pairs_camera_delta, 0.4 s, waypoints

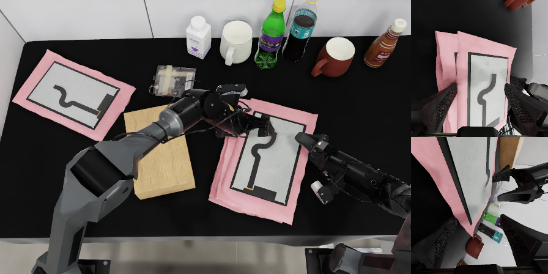R 249 25 835, -57 -41 71, -51 -50 -70, 87. L 121 -15 867, 60 25 76, 78 0 -62, 98. Camera 857, -1 -39 -92

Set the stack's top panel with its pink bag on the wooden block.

R: position x=-18 y=-8 z=+0 rotation rx=+1.9 ry=-2.4 rz=+0.2 grip=-37 | L: position x=+0 y=+2 z=+1 rotation rx=-0.8 ry=-0.1 rz=+0.1 grip=+1
